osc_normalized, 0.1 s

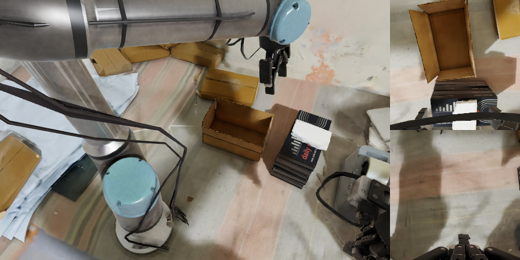R 199 -94 205, -1 14 -99, 98 17 2, 1. L 447 237 265, 5 -26 -97, 98 19 0, 87. Camera -117 -1 702, 49 47 -73, 69 -72 0

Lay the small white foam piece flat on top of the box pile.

[0.000, 0.000, 0.000, 0.000, 0.000, 0.000, 0.09, 0.000, 0.000, 0.000, 0.000, 0.000, 0.000, -1.00]
